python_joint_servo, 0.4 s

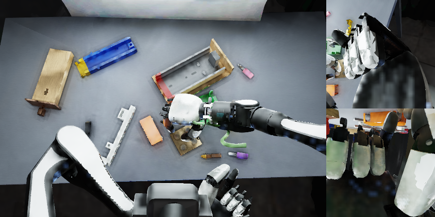R joints -44 -76 75 -57 33 -10, 331 -21 25, -64 41 -65, -53 -85 0, 25, tips 39 97 68, 40 48 75, 25 72 4, 39 72 -9, 55 69 -26. L joints 37 -112 25 -95 -75 -49, 203 -139 200, 99 -3 -12, -11 -59 -80, 31, tips 30 -98 70, 31 -43 70, 17 -69 6, 32 -69 -7, 46 -70 -20. Camera 155 8 867, 29 2 -96, 0 -100 -2
right.servo_j([-0.768, -1.330, 1.310, -0.988, 0.569, -0.175])
right.gripper.move(0.025)
right.move_thumb(0.039, 0.097, 0.068)
right.move_index(0.040, 0.048, 0.075)
right.move_middle(0.025, 0.072, 0.004)
right.move_ring(0.039, 0.072, -0.009)
right.move_little(0.055, 0.069, -0.026)
left.servo_j([0.654, -1.952, 0.436, -1.651, -1.306, -0.859])
left.gripper.move(0.031)
left.move_thumb(0.030, -0.098, 0.070)
left.move_index(0.031, -0.043, 0.070)
left.move_middle(0.017, -0.069, 0.006)
left.move_ring(0.032, -0.069, -0.007)
left.move_little(0.046, -0.070, -0.020)

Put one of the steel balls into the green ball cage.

right.servo_j([-0.783, -1.332, 1.279, -0.937, 0.552, -0.237])
right.gripper.move(0.033)
left.gripper.move(0.037)
left.move_index(0.031, -0.044, 0.070)
